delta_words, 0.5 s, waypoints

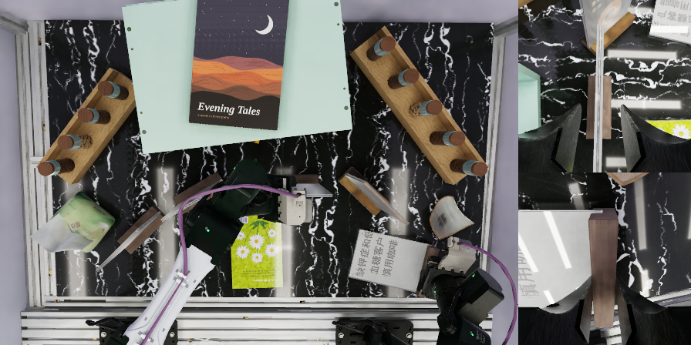R 429 959 -344, 15 94 29, 98 -10 -19, 23. L 78 841 -127, 86 52 -2, 1 -4 -100, 42. Camera 1006, 1 100 -10, 100 -1 0

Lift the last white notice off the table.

R left 38 up 64 away 1 tipaway 4 tipleft 18 close 23 L left 36 up 82 away 4 tipnear 4 ccw 6 tipright 3 close 1
